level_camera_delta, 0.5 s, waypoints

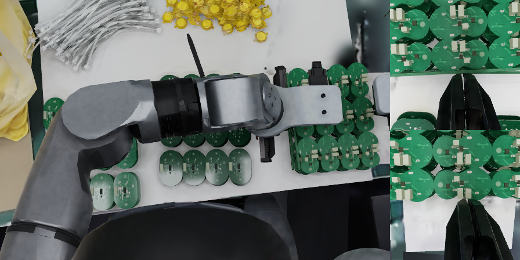R 263 687 132, -44 90 -3, -7 -1 100, 0. L 136 687 114, 43 90 1, 4 -1 -100, 0. Camera 726, 0 99 15, 100 0 0

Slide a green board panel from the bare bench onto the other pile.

R509481496498500498500 L490478502500497502500
